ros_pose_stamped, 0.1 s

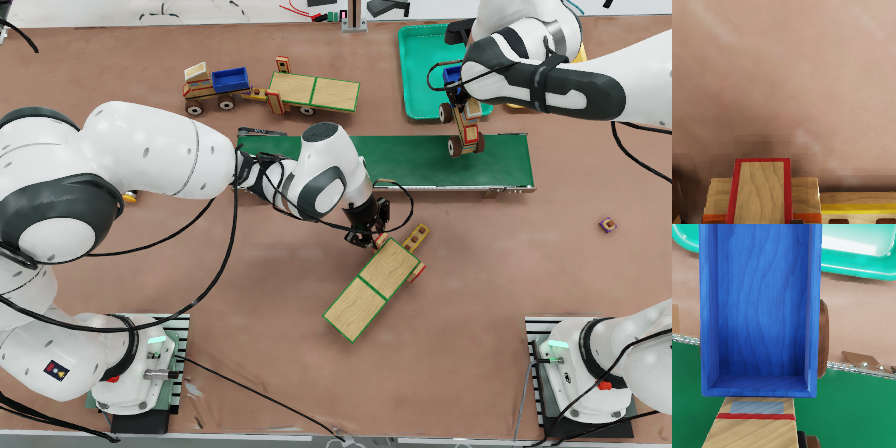R 524 -263 229, 3 -5 -100, 16 -98 5, 32. L 245 -57 88, -32 -33 -89, 76 -65 -3, 31. Camera -22 4 1024, 31 4 -95, 1 -100 -4
right_pose: {position: {x: 0.5244, y: -0.2633, z: 0.2291}, orientation: {x: 0.996, y: 0.083, z: 0.012, w: 0.027}}
right_gripper: {position: 0.0320}
left_pose: {position: {x: 0.2450, y: -0.0570, z: 0.0881}, orientation: {x: 0.881, y: 0.408, z: -0.223, w: 0.086}}
left_gripper: {position: 0.0313}

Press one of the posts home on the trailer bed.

right_pose: {position: {x: 0.5144, y: -0.2080, z: 0.2295}, orientation: {x: 0.999, y: 0.049, z: 0.008, w: 0.010}}
right_gripper: {position: 0.0000}
left_pose: {position: {x: 0.2702, y: -0.0951, z: 0.0840}, orientation: {x: 0.872, y: 0.417, z: -0.241, w: 0.089}}
left_gripper: {position: 0.0000}
